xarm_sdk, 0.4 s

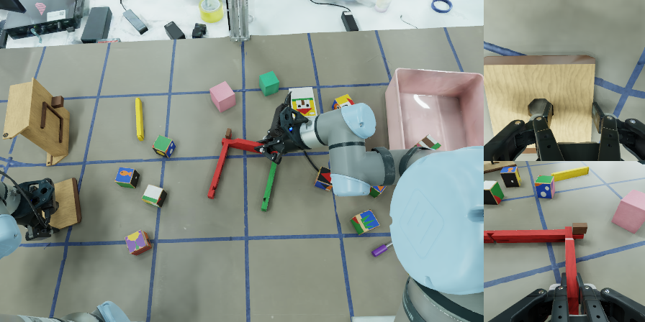R 567 -49 35, 19 68 -71, 96 -27 0, 15. L 376 525 9, 0 0 -100, -95 -32 0, 56. Camera 177 -20 801, 41 3 -91, -2 -100 -4
right.set_servo_cartesian([566.5, -48.7, 34.9, 179.6, -45.0, 74.5])
right.set_gripper_position(146)
left.set_servo_cartesian([375.6, 525.0, 9.3, 179.9, -0.2, -71.5])
left.set_gripper_position(543)

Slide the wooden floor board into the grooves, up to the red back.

right.set_servo_cartesian([566.5, -48.7, 34.6, 179.6, -45.0, 74.6])
right.set_gripper_position(0)
left.set_servo_cartesian([374.9, 521.4, 33.1, 179.9, -0.3, -71.6])
left.set_gripper_position(151)
